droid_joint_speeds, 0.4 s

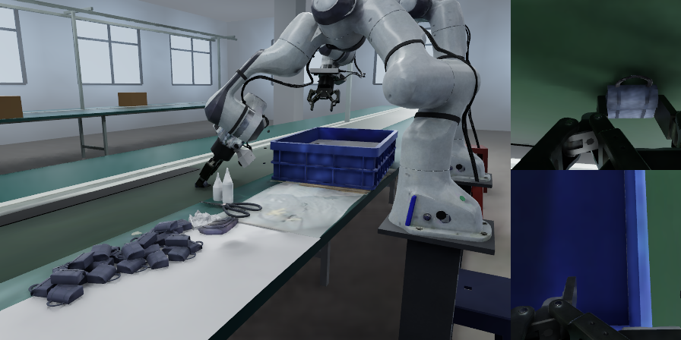R joints -19 12 -2 -112 27 110 51, 545 -401 225, -4 46 -89, 100 9 0, 88. L joints -31 46 35 -115 42 189 -77, 693 298 18, 54 20 -82, -35 94 0, 46. Camera -114 1270 335, 51 -83 -22, -85 -52 0

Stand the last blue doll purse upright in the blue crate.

[0.00, 0.00, 0.00, 0.00, 0.00, 0.00, 0.00, 0.00, 0.00, -0.15, -0.02, -0.06, 0.04, -0.09, 0.04, 0.99]
